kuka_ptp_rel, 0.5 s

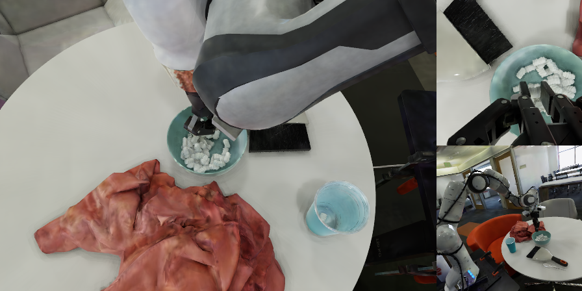R joints -7 35 -2 -99 -8 124 30, 607 -116 145, -21 -9 -97, 55 81 -19, 19. Camera 599 162 606, 3 -45 -89, -100 -7 0

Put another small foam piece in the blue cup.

PTP_REL {A1 1.58, A2 -9.54, A3 0.27, A4 -15.08, A5 1.68, A6 8.27, A7 6.50}
GRIP(0.2)
